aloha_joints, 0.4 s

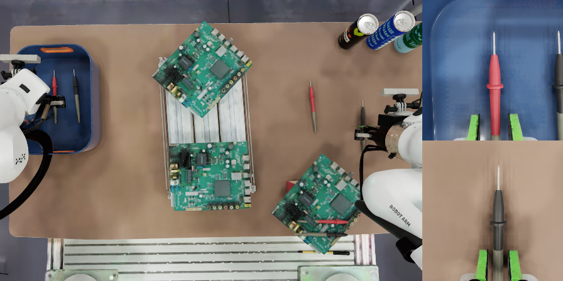R joints -65 4 61 -145 -6 158 1, 512 -433 16, 21 0 -98, 0 -100 0, 20. L joints -2 12 3 -130 3 158 -2, 600 429 27, 26 4 -96, 2 -100 -3, 25. Camera 455 0 846, 4 -1 -100, -1 -100 1
[-0.032, 0.210, 0.055, -2.277, 0.052, 2.749, -0.035, 0.29, -1.127, 0.065, 1.069, -2.526, -0.099, 2.760, 0.016, 0.24]

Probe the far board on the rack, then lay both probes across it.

[-0.033, 0.210, 0.054, -2.277, 0.056, 2.749, -0.042, 0.00, -1.125, 0.069, 1.066, -2.526, -0.108, 2.762, 0.023, 0.00]
